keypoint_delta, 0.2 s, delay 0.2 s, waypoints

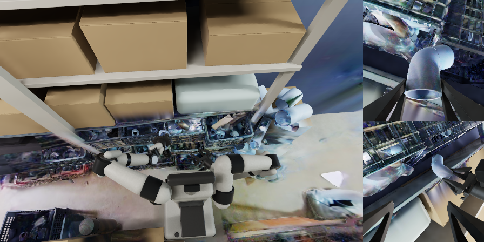R 72 1182 393, -70 14 71, -68 -44 -59, 78. L -133 1139 496, 9 60 80, -93 34 -15, 47. Camera 2209, -2 88 47, 100 2 0

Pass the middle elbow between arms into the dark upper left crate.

R502502501509504505499501503 L458578562499417541419460527
